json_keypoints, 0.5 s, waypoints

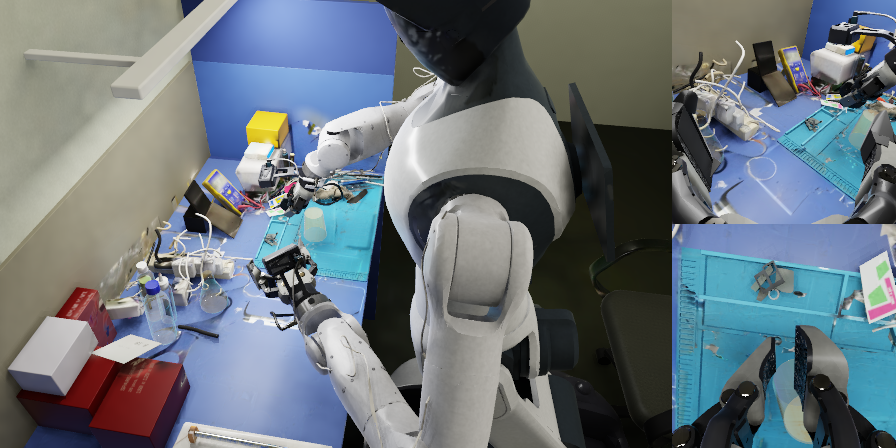R 397 -272 91, 51 6 -86, 14 -99 2, 13. L 352 1 211, 66 -74 12, -75 -65 14, 104. Camera 98 730 959, 13 -74 -66, -99 -17 0
{"right": {"points": [336.4, -279.0, 194.6, 394.8, -255.7, 91.1, 399.4, -288.0, 91.6]}, "left": {"points": [272.2, 89.8, 196.8, 305.4, -39.1, 219.9, 398.3, 41.6, 202.2]}}

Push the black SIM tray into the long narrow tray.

{"right": {"points": [407.2, -255.7, 143.0, 443.7, -239.5, 29.5, 447.1, -259.2, 29.5]}, "left": {"points": [271.9, 89.7, 196.8, 305.0, -39.4, 219.9, 398.2, 41.6, 202.1]}}
